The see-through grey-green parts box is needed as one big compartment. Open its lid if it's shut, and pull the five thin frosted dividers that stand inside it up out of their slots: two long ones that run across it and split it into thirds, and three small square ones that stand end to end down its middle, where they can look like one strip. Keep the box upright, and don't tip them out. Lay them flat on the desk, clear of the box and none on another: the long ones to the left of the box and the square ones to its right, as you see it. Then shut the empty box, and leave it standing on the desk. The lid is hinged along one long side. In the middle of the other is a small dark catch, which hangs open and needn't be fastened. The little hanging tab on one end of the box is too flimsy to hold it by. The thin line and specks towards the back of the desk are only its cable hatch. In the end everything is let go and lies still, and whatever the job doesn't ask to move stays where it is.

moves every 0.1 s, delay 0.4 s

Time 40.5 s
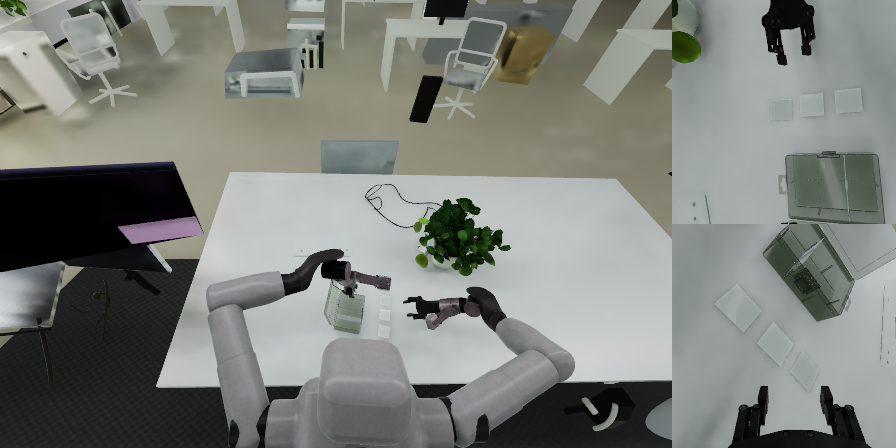C550 R578779369423560521470437571050e635689296 L519744379532590529481536409001e426675328

L463504502508500498500
L474505501505499499500
L474505501505499499500
L469505502508500499500
L461506502508499499500
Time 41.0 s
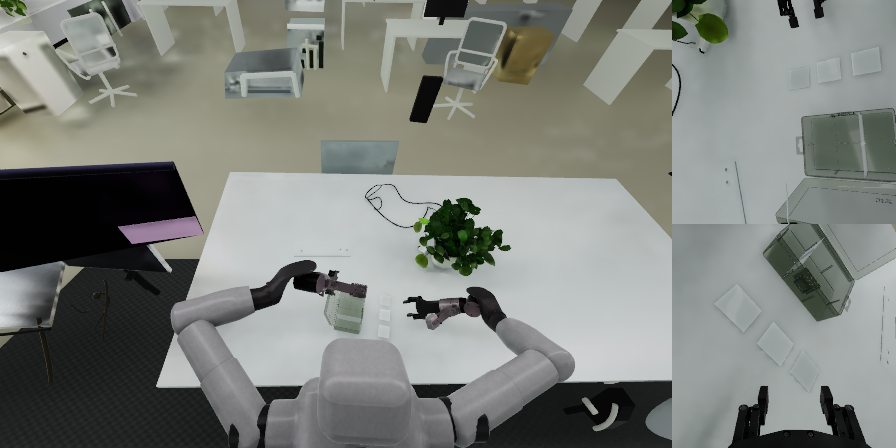C550 R578779369423560521470437571050e635689296 L501744381536582544482552417001e408678317

L474506499505500499500
L477512500505500499500
L474519501507500498500
L475520500505499499500
L486528498502499499500
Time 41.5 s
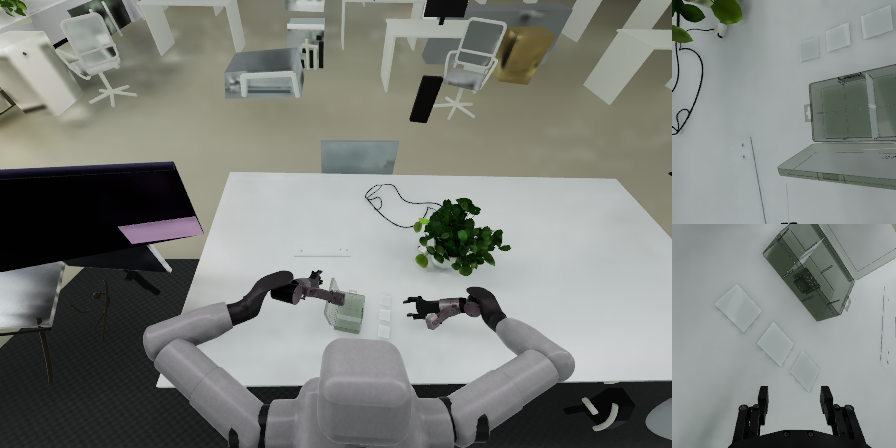C550 R578779369423560521470437571050e635689296 L487745383537576554484562423001e397681305

L494534498503500499500
L493539497e500518499
L496540497501500500500e502519502
L499539499
L501542497501500500500
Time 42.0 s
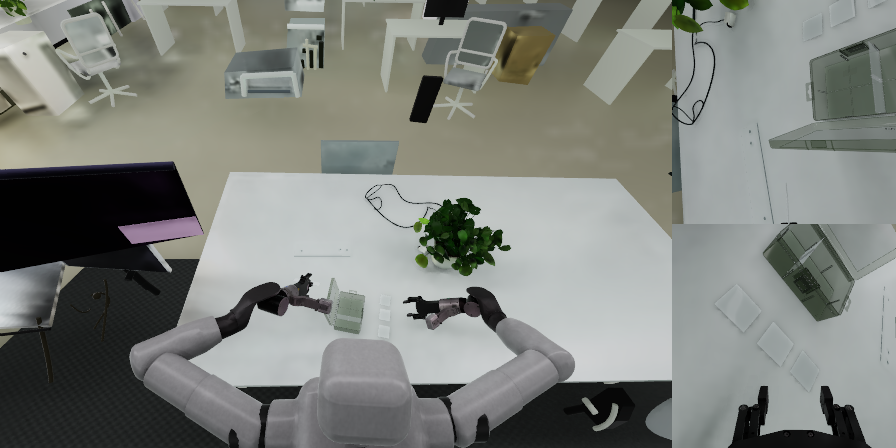C550 R578779369423560521470437571050e635689296 L479755384539568562486571431001e393686298

L501530497
L502531496
L502532499501501500500
L501535497501501500500
L500529497
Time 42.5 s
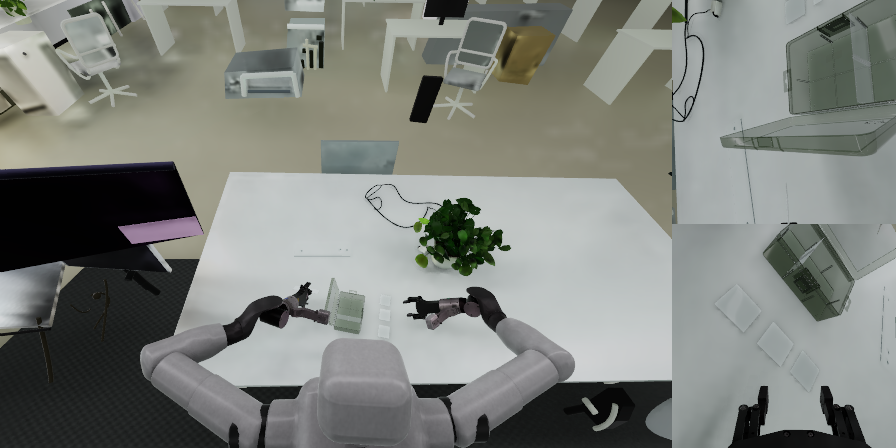C550 R578779369423560521470437571050e635689296 L478772384539567564486573433001e395693299

L501517497
L501514498
L501514499
L500515498e503511500
L501513499e502510499
